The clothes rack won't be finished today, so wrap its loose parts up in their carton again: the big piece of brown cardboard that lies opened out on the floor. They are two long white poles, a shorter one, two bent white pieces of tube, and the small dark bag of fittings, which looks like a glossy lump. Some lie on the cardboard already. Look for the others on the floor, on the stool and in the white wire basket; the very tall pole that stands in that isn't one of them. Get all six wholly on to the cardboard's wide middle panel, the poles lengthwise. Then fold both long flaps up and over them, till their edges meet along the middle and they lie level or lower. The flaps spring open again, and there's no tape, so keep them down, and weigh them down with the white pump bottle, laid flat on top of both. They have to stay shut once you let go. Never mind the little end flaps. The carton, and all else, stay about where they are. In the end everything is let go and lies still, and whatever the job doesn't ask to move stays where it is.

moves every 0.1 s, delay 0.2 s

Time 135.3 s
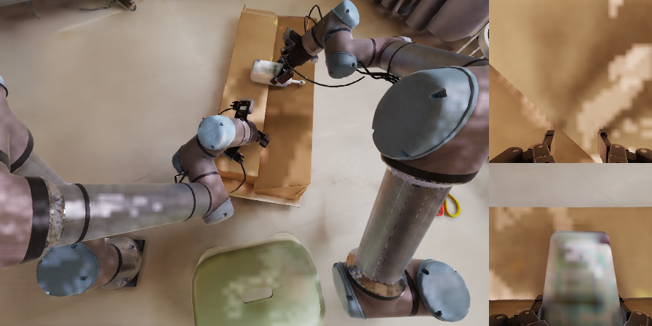C570 R523668407443582509516501599075 L511670345537581546422500563050

R500486501501500500512 L501498501500500500537
R500485501501500500510 L501499501500500500522
R501480501 L501496500500500500505
R501477502 L501492500
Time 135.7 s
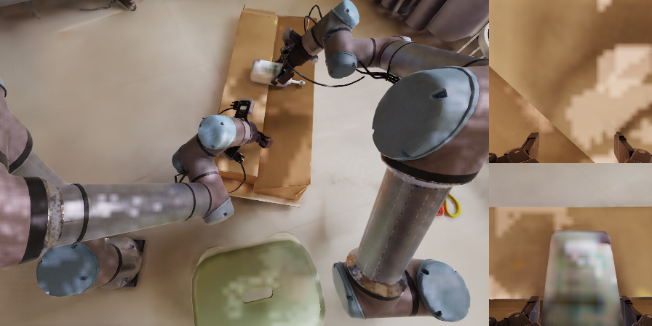C570 R523667407443582509516501599087 L511670346537581545422500563087

R501475502 L500489500
R501476502 L500489500
R500475502 L500487500
R500474502 L500486500
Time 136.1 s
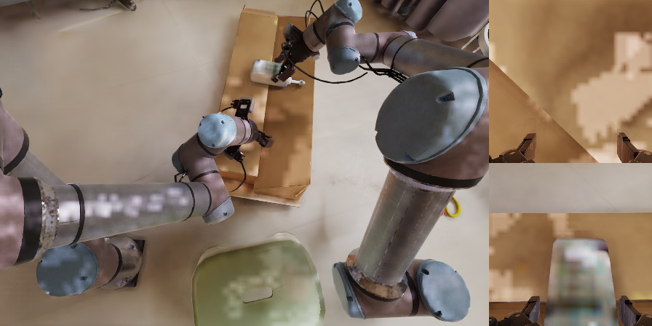C570 R523662407443582509516501599087 L511668346536581545422500563087

R500473502 L500484500
R500472501 L500483500
R500471501 L500483500
R500477501 L500484500
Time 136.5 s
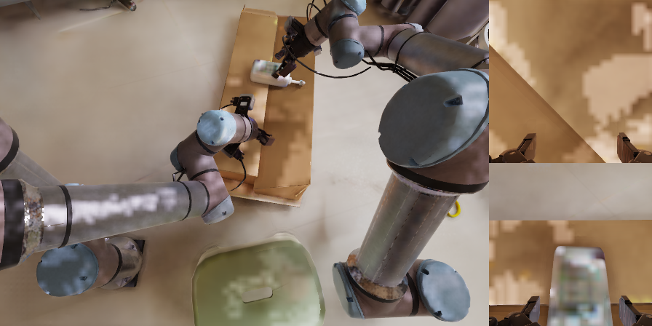C570 R523658407443582509516501599087 L511665346536581545422500563087

R501483501 L500486500
R501489502 L500487500
R501493502 L500489500
R501495502 L500490500
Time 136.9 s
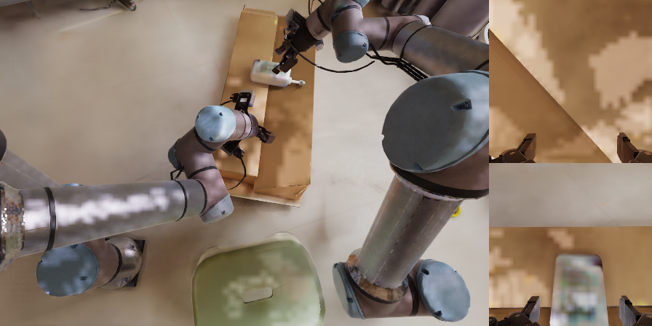C570 R523653407443582509516501599087 L511661346536581545422500563087

R501495502 L500491500
R501496501 L499492500
R500497501 L499493500
L499494500
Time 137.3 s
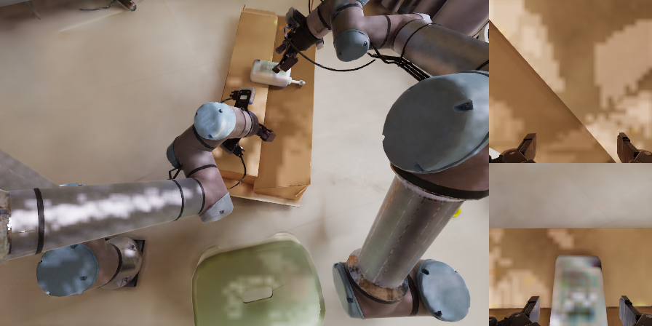C570 R523652407443582509516500599087 L511659346536581545422500563087

L500495500
L500495500
L500496500
L500496500
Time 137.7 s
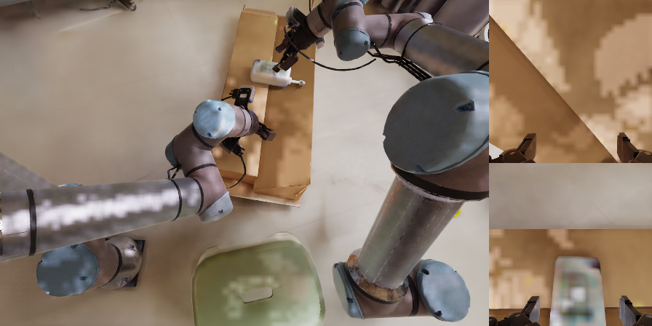C570 R523651407443582509516500599087 L511657346536581545422500563087

L500496500
L500496500
L500496500
L500496500
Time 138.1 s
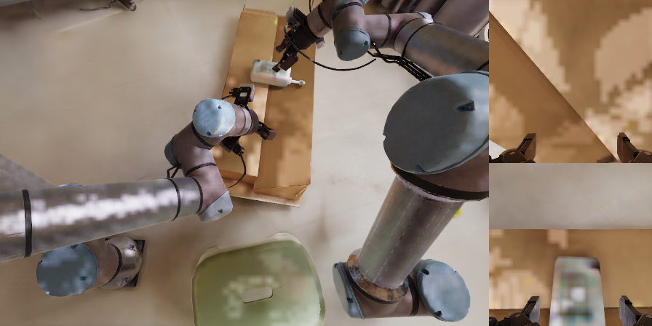C570 R523651407443582509516500599087 L511656346536581545422500563087

L500496500
L500497500
L500497500
L499497500
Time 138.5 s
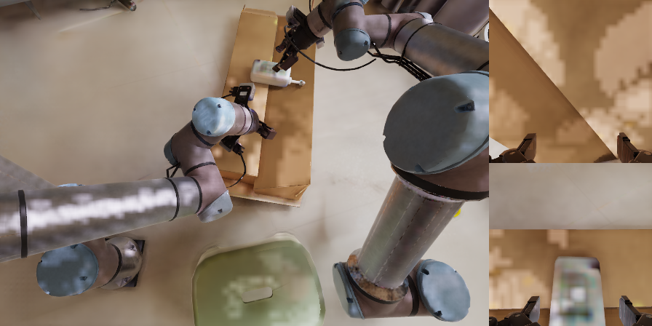C570 R523651407443582509516500599087 L511655346536581545422500563087

L499498500
hold
hold
hold
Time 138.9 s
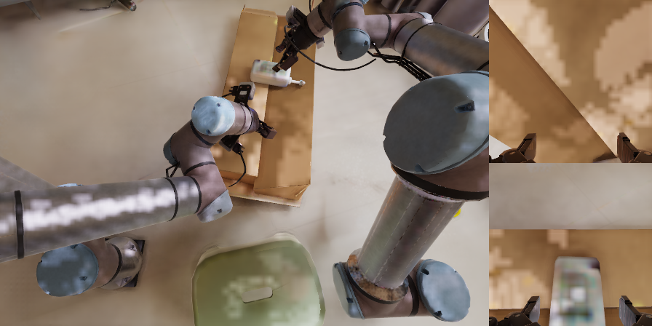C570 R523651407443582509516500599087 L511654346536581545422500563087

hold
hold
hold
hold
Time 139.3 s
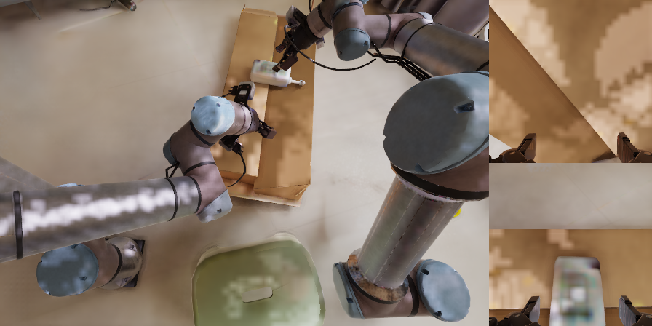C570 R523651407443582509516500599087 L511654346537581545422500563087

hold
hold
hold
hold
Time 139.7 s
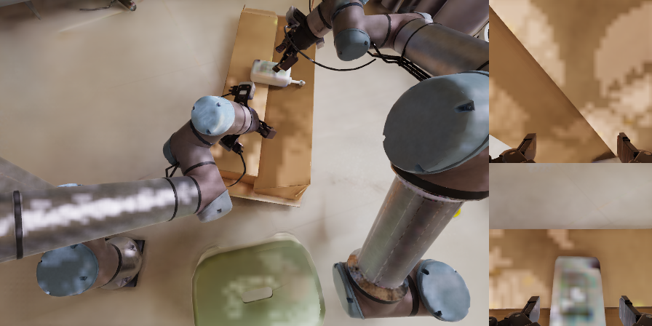C570 R523651407443582509516500599087 L511654346537581545422500563087

hold
hold
hold
hold
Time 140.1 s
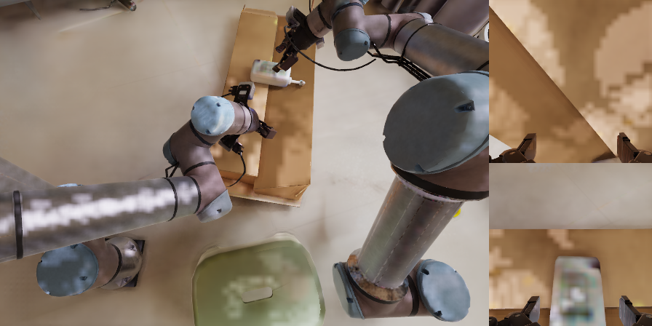C570 R523651407443582509516500599087 L511654346537581545422500563087

done
